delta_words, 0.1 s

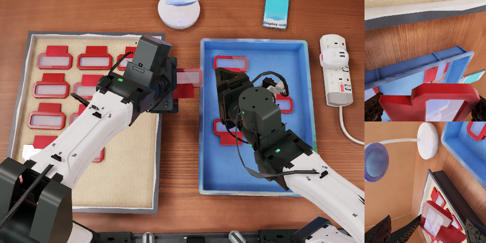R 79 715 313, -38 45 81, 15 89 -43, 64. L -28 756 331, 35 83 43, -2 -45 89, 70. Camera 888, -1 95 30, 100 1 0

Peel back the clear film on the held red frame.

R down 1 near 5 tipaway 1 ccw 9 open 1 L right 3 up 4 away 1 tipnear 12 tipright 3 close 15
